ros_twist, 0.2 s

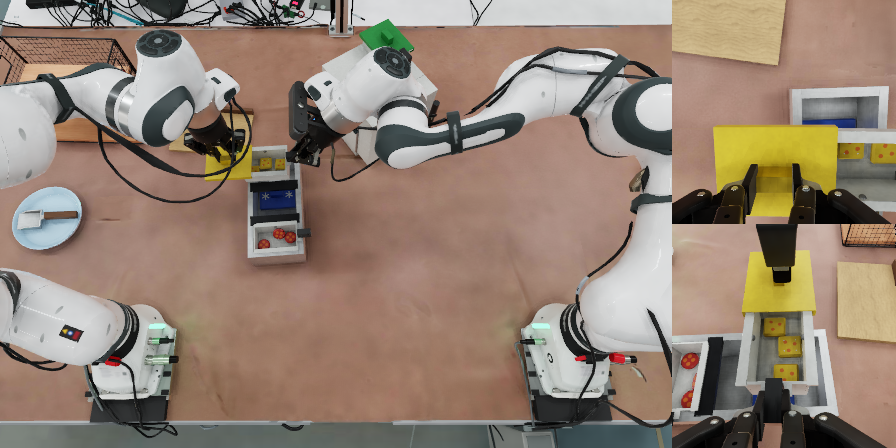R 393 124 203, -4 57 -82, 100 6 -1, 17. L 391 289 203, 0 -5 -100, 4 -100 5, 32. Camera -90 27 1044, 34 0 -94, 0 -100 0

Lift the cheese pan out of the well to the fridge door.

right_twist: {linear: {x: 0.000, y: 0.000, z: 0.000}, angular: {x: 0.00, y: 0.00, z: 0.00}}
right_gripper: {position: 0.000}
left_twist: {linear: {x: 0.003, y: -0.038, z: -0.001}, angular: {x: -0.01, y: -0.01, z: 0.00}}
left_gripper: {position: 0.000}
